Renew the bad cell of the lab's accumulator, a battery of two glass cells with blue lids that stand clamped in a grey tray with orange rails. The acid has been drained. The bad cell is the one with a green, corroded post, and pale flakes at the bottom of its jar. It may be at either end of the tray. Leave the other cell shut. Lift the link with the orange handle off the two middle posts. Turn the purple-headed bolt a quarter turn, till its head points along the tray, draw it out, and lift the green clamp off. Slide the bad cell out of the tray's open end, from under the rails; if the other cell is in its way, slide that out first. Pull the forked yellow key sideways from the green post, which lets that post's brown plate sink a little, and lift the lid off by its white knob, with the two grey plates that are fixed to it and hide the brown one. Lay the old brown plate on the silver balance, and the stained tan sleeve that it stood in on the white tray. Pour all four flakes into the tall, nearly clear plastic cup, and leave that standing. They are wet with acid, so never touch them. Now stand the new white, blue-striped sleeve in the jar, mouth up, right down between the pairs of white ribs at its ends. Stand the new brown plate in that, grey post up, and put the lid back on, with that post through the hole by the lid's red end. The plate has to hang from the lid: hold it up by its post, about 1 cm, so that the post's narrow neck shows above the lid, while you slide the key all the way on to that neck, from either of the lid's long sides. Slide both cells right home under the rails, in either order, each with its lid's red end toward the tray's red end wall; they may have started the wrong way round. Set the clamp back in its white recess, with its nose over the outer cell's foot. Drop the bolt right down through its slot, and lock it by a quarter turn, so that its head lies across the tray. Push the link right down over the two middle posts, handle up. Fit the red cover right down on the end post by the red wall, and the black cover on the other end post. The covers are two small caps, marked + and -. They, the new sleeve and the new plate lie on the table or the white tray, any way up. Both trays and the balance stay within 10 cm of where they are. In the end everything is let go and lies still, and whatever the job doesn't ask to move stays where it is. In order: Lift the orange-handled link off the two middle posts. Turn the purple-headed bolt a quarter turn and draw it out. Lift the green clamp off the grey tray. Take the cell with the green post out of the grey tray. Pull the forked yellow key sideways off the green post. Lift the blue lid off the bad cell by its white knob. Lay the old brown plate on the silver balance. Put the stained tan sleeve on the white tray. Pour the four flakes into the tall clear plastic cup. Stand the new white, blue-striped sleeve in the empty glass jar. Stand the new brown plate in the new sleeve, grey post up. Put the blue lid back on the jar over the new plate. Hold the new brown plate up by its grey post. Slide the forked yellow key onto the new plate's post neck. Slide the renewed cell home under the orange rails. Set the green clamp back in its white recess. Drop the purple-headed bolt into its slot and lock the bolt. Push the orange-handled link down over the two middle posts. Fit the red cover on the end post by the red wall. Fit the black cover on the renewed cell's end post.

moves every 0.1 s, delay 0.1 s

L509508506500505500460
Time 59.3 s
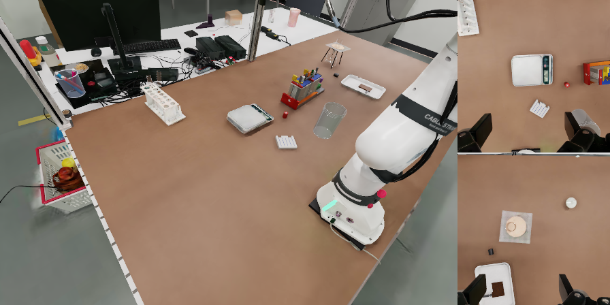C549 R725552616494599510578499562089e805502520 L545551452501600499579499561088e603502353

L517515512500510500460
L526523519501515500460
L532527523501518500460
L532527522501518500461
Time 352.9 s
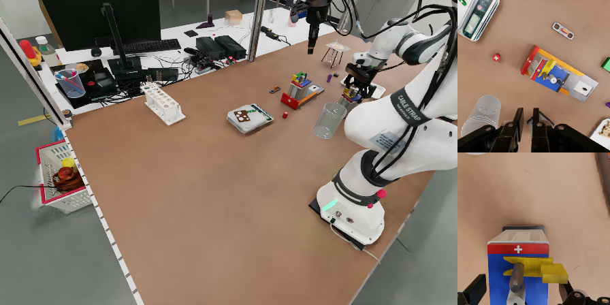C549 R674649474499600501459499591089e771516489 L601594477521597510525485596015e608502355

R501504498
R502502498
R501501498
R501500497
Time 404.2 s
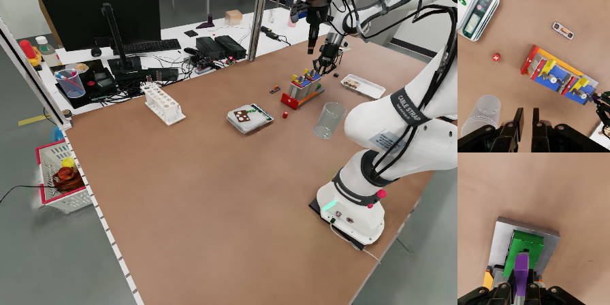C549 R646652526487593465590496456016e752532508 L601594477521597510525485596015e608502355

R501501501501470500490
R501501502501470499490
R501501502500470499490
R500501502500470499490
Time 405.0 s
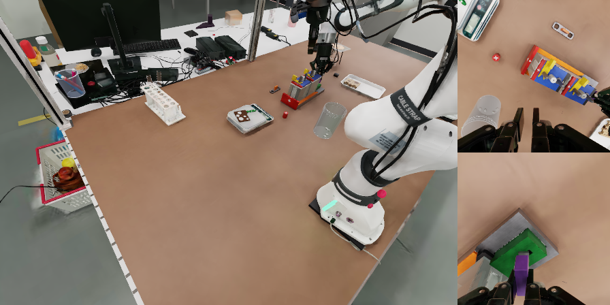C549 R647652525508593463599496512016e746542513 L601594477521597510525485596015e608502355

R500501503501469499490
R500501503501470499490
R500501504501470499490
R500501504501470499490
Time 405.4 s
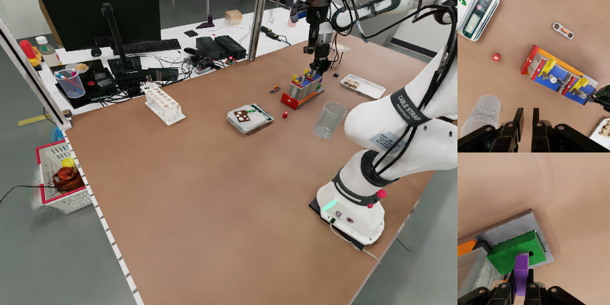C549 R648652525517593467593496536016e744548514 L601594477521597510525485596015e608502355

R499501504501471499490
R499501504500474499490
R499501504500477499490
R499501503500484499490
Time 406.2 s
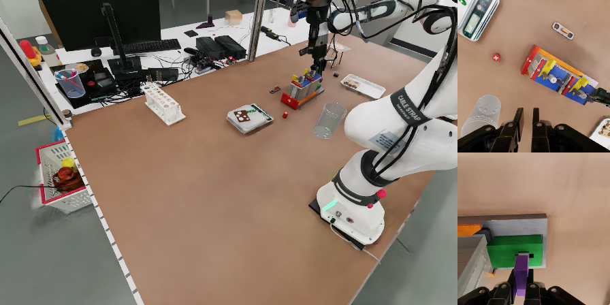C549 R648652525528592473575496566016e740557516 L601594477521597510525485596015e608502355

R498501502502497500490
R498501502502497500490
R498501502502497500490
R498501502502497500490
R498501502502497500490
R498501502502497500490
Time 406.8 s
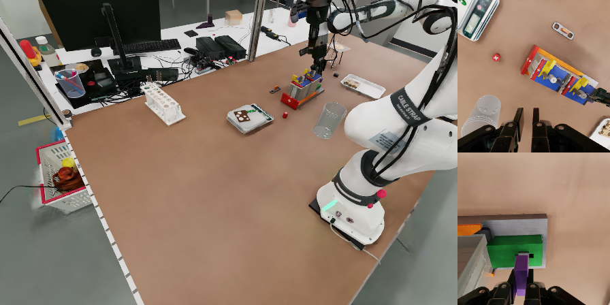C549 R648652526528592474575496566016e740558516 L601594477521597510525485596015e608502355

R499501502
R499501501
R499501501
R499501501
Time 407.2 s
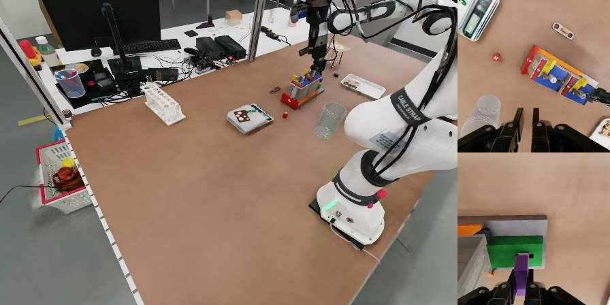C549 R648652526528593475574495567016e740558516 L601594477521597510525485596015e608502355

R499502501
R499502501
R499502501
R499502501
R499502501
R499502501
R499502501500500500514 L498503505501505501512
R499502501500500500511 L496505511502510502512
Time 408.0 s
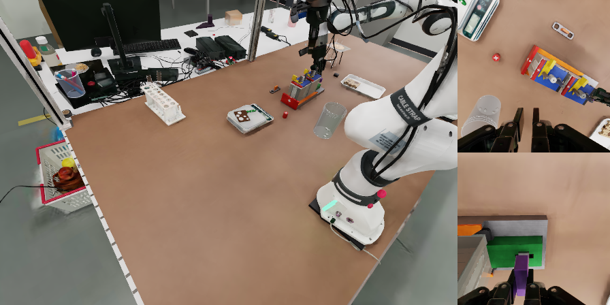C549 R648652526529593475573495568016e740559516 L601594477521597510526485595018e608502356

R497493503500500500511 L492509520503517503510
R494485503 L490512529504521505500
R494473504499500502500 L488514536504525505500
R495464508498501502500 L487515539504527506500
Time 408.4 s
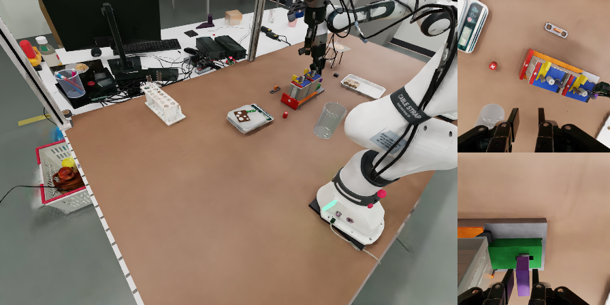C549 R646650527527593476573496568027e740559517 L599596481519598509543483588028e610503361

R504460511496502506500 L486516541503528506500
R512456513494503509500 L485516540503528506500
R524455512490504514500 L486516539502528505500
R535456509487505518500 L486516538502528504500
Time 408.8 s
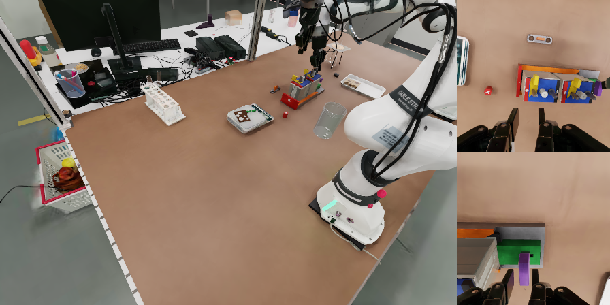C549 R643642532521595475573502568027e742554518 L597600490516598509564483575028e614507370

R546457506484506520500 L487516538501528504500
R557460503483506520500 L487516538501529504500
R566468500482506519500 L487517538501529503500
R569475498482506519500 L488517538501529503500
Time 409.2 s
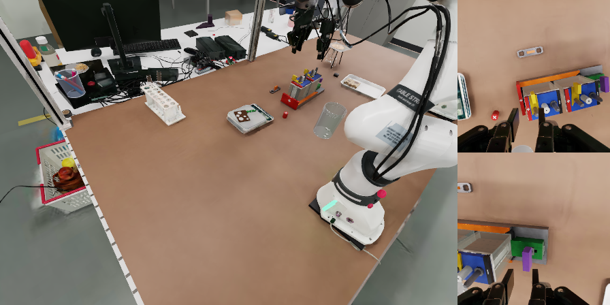C549 R645627539498594465572525565027e753534520 L593604499512599508584486553028e616513381

R565475498484507520500 L487518538501529503500
R558471499485507521500 L488518537501529503500
R551470498487507519500 L490523533500529502500
R545472497489506517500 L491527528500529502500
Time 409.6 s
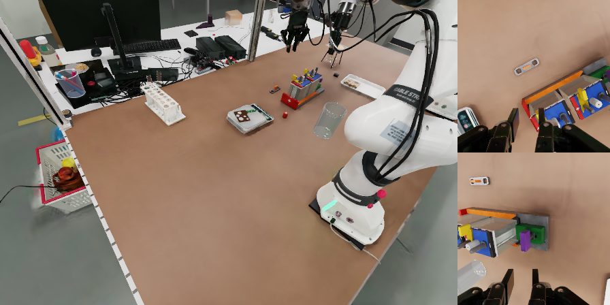C549 R659618543478584451566550556027e769518521 L590608509508599507597491523028e616520392

R534481495492505512500 L493533521500528502500
R525490492495505507500 L494538516499528502500
R517496491497504504500 L495541512500529502500
R512499491498504503500 L495542511501529503500
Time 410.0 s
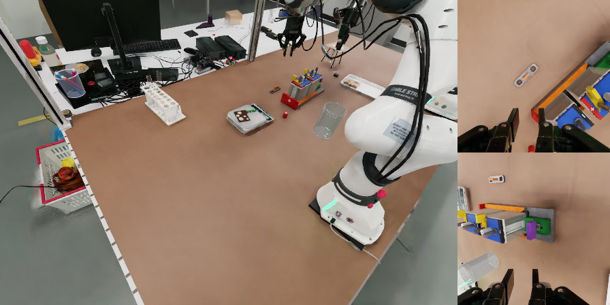C549 R665614543471579447562558553027e777512521 L589616513507600504600493498028e616526397

R511499493498504503500 L494543510501529503500
R511499495498504502500 L493543509500529504500
R511498496498504502500 L493543508500529503500
R511497496498504502500 L492543508500529503500e487518514
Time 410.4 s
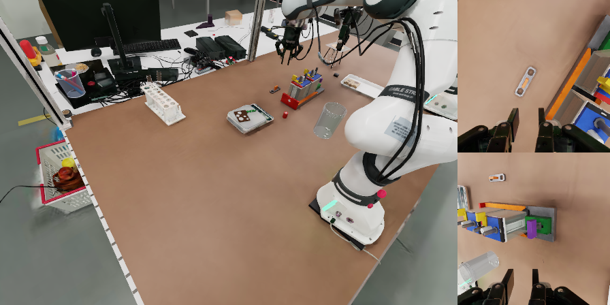C549 R665614542470579447562558553027e777512521 L590630515505600503594497466028e616531402

R511497496498504502500 L492543508500529503500
R511497496498504502500 L492543508500529503500
R511497496498504502500 L493541508500525502500
R511497496498504502500 L494538508500521502500
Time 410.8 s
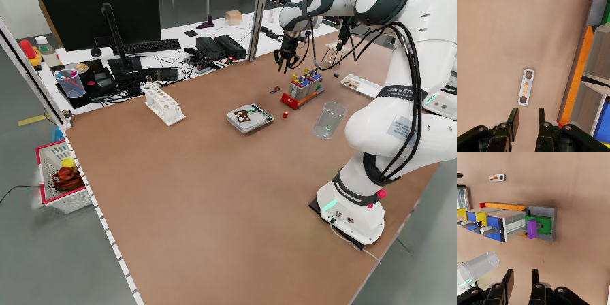C549 R665614542470579447562559552027e778512521 L589641515502600501581499441028e614536405

R512499496498503501500 L494533507500517501500
R512502496 L494525506500512501500
R510505497 L493521506500509500500
R508507498 L493517505501506500500
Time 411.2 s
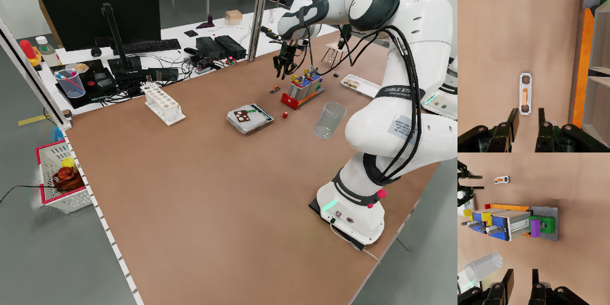C549 R666611542467578447561561551027e780510520 L589649516500600501572500431028e614539407

R507509498 L493516505501505500500
R505508499 L494516504500504500500
R504506499 L495516503500504499500
R503504500 L495516503500503499500
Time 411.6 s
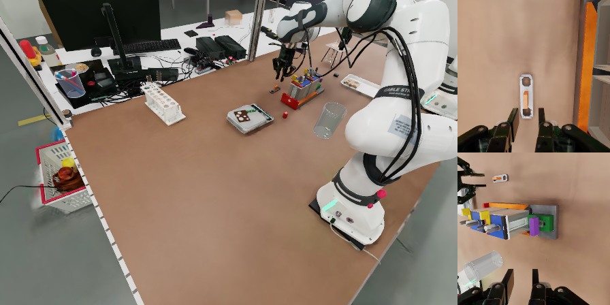C549 R667613541467578447562560550027e781510520 L589652517500600501570501429028e614541408

R503504500 L494516504500503499500
R503504500 L494513504
R503504500 L494510504
R503504500 L494508504
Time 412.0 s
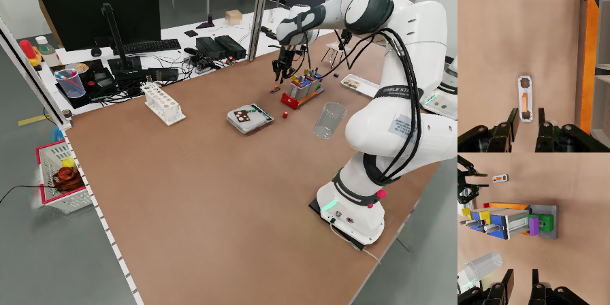C549 R667613541467578447562560550027e781510520 L589654517500600500569500428028e614542409

R502504500 L495507503
R502503500 L495506502
R501502501 L496505502
L497504502
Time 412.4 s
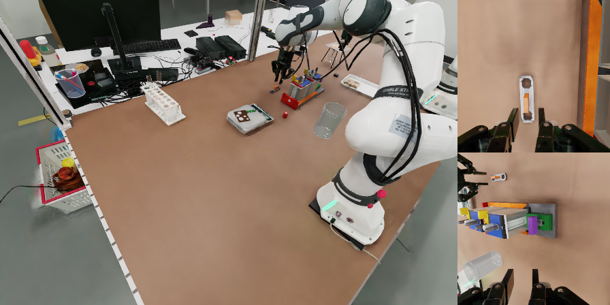C549 R668613541467578446562560550027e781510520 L588655517500600500569500428028e613543409

L497504502
L497504501
L497504501
L497504501
L497503501
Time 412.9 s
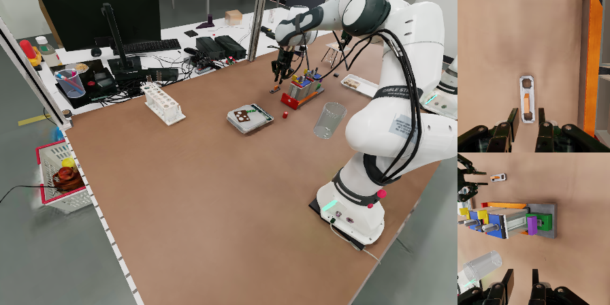C549 R668613541467578447562560550027e781510520 L588655517500600500569500427028e613543409

L498503501
L498503501
L498503501
L499502501
hold
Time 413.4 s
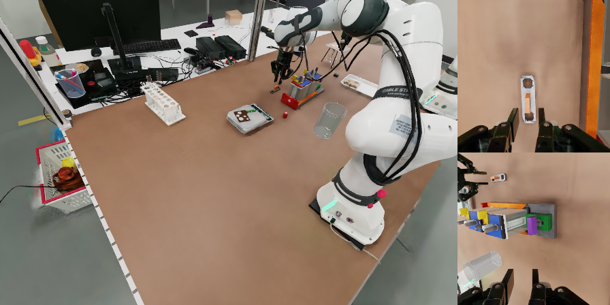C549 R668614542467578447562560550027e781510520 L587656517501600501568500427028e612544410

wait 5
L499507502
L498513505
L498521505
L499526504
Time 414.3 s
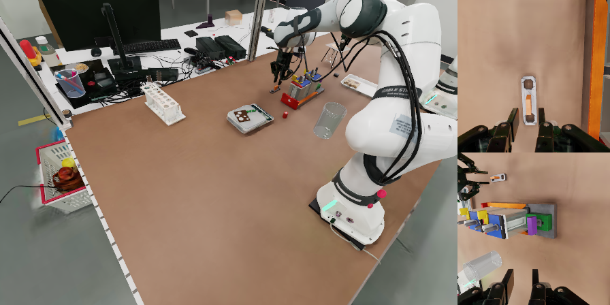C549 R668614541467578447562560550027e781510520 L587658518501600500568500427028e612545410

L500524502
L501520501
L501514500
L502509500
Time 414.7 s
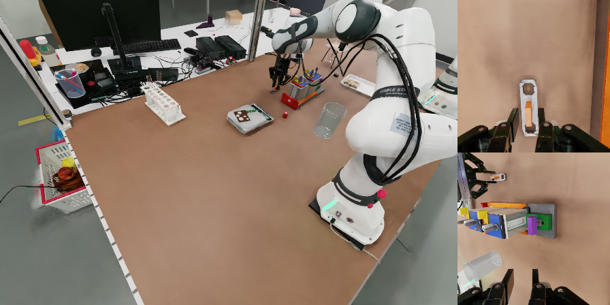C549 R668614541467578447562560550027e781510520 L587665518500600500568500427028e612549412

L502504500
L502501499
hold
hold
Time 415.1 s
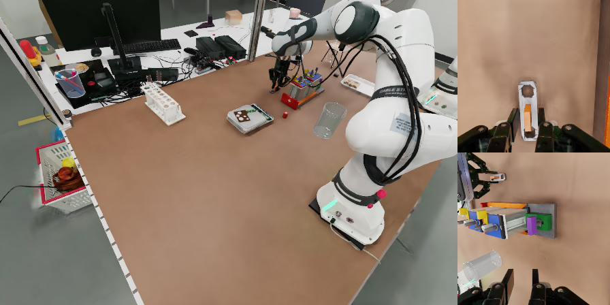C549 R668614541467578447562560550027e781510520 L587667518500600500568500427028e612550413

L502500497501500499472
L502500496501500499472
L502492493501500499475
L502484489500499499484
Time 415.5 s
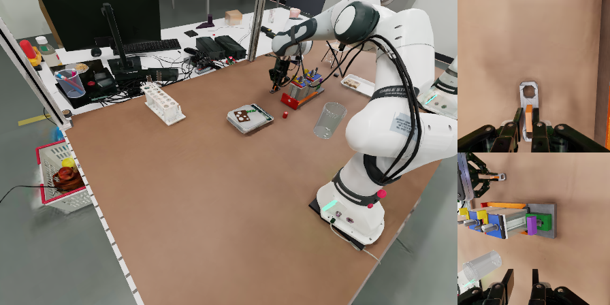C549 R668614541467578446562560550027e781510520 L587667518499600501568501426008e612549412

L505471487500499499492
L508458484500499499492
L517445481499499499492
L524437477
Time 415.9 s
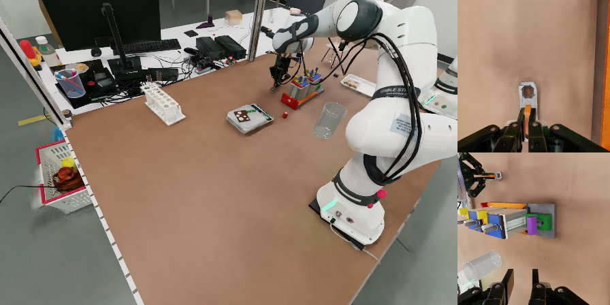C549 R668614541467578446562560550027e781510520 L587659519500600504568503427007e612545410

L532431473497499500492
L536429470497499500492
L538430466496498500492
L537431463496497500492
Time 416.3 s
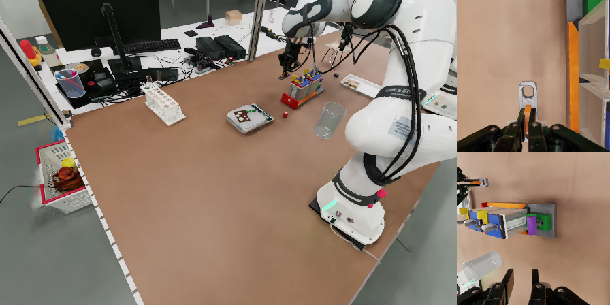C549 R668614541467578446562560550027e781510520 L597640517501600504566502425007e615534403

L536435461496497501492
L536437460497496501492
L537450459497496501492e506461459
L535463460497497500492e505467463
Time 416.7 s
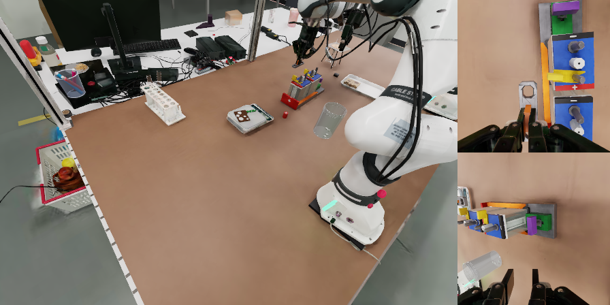C549 R668614541467578446562560550027e781510520 L609621512500600504566503425007e619524395

L527478464497497500492
L523494467497497500492
L519505470497497500492
L517509474497497500492
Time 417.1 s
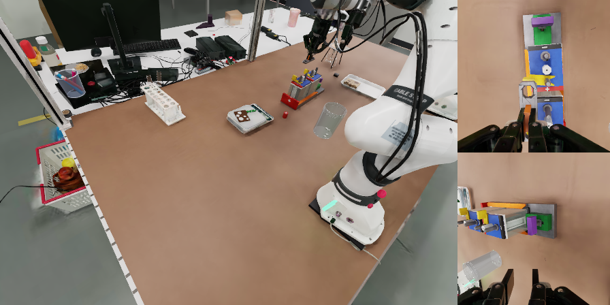C549 R668614541467578447562560550027e781510520 L617616506501600502566501425007e620519389

L511511480498497501492
L507510485500497501492
L503509487500497501492
L502508489500497500492
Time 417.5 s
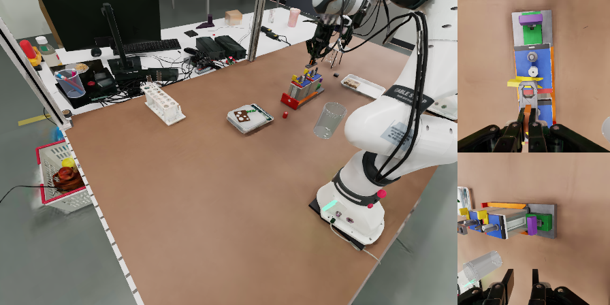C549 R668614541467578447562560550027e781510520 L619620503501600501566500425007e621518389

L502506489500497500492
L502506491500497500492
L503507492500497500492
L503506492500497500492
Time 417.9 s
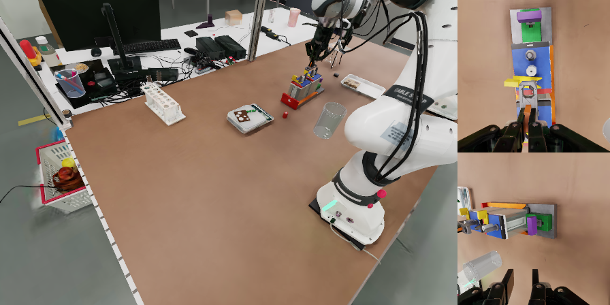C549 R668614541467578447562560550027e781510520 L619622502501600501566500425007e621518389

L503504493500497500492
L502502493500497500492
L502501494500497500492
L502501494500497500492
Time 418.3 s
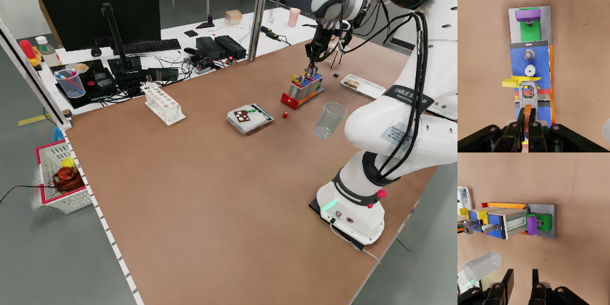C549 R668614541467578447562560550027e781510520 L619623502501600501566500425007e621518389

L502501494500497500492
L502501494500497500492
L502501494500497500492
L502500494
L502499495
L501497496
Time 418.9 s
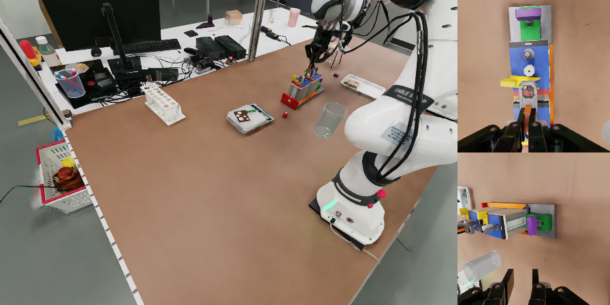C549 R668614541467578447562560550027e780510520 L619624501500600500568500426007e621518388

L500496496
L500496497
L500496497
L500496497
L500496497
L500496497
L500497497
L499498497
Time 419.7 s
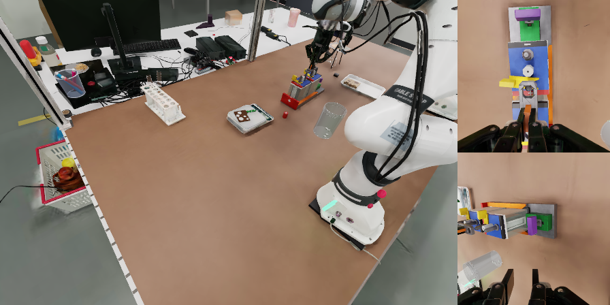C549 R668614541467578446562560550027e780510520 L620624501501600501568500427007e621518388

L499499498
hold
hold
hold
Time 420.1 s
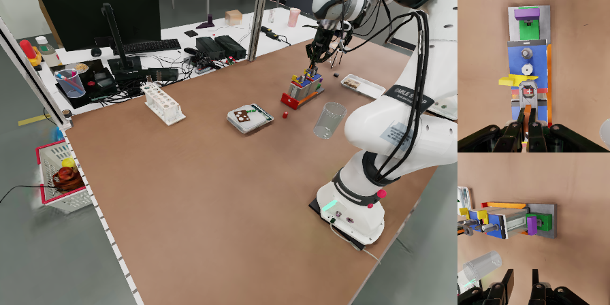C549 R668614541467578446562560550027e780510520 L619623500501600501568500427007e621517387

hold
L500502501
L499503501501501500492
L499505502501502500492
L498506502
L499504502
L499503502500503500492
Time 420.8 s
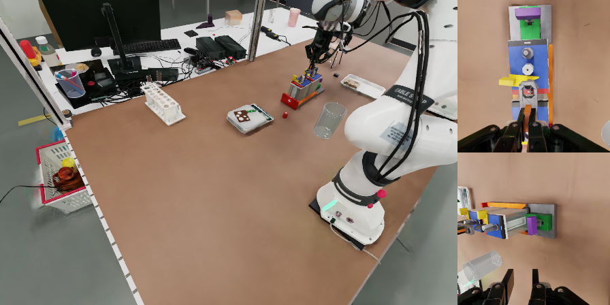C549 R668614541467578446562560550027e780510520 L619624501500600501568501427007e621517387

L499502502500503500492
L499502502500503500492
L499502502500503500492
L499502502500503500492
L499502502500503500492
L499502502
L499502502
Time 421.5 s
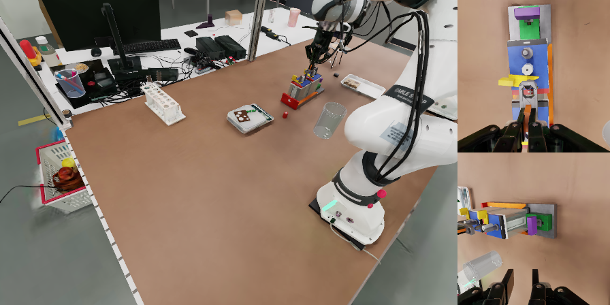C549 R668614541467578446562560550027e780510520 L619624501500600502567501426007e621517387

L499502502
L499502502
L499502502
L499501502
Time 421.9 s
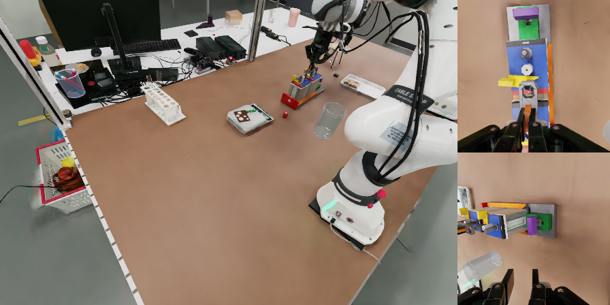C549 R668614541467578446562560550027e780510520 L619625501500600502566501425007e621517388

hold
hold
hold
hold
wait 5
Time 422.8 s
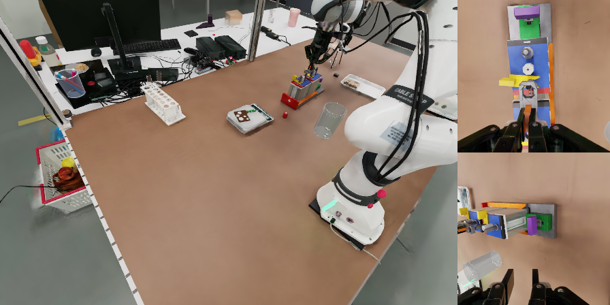C549 R668614541467578446562560550027e780510520 L619625501500600502566501425007e621518388

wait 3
L501502499
L501503499
L501504499
L502505500
